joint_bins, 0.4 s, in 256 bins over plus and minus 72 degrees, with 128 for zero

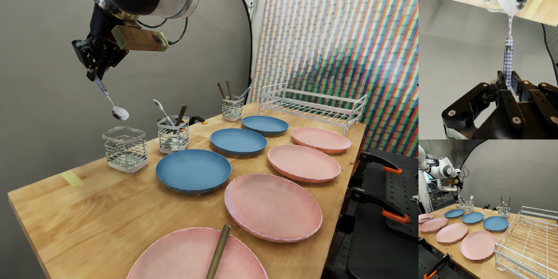R joints 48 54 -28 -68 23 152 5, 794 415 245, 56 17 -81, -26 97 2, 14. Camera 230 630 319, 59 -69 -42, -75 -66 3

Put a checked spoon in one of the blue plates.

128 110 135 106 124 114 98 1
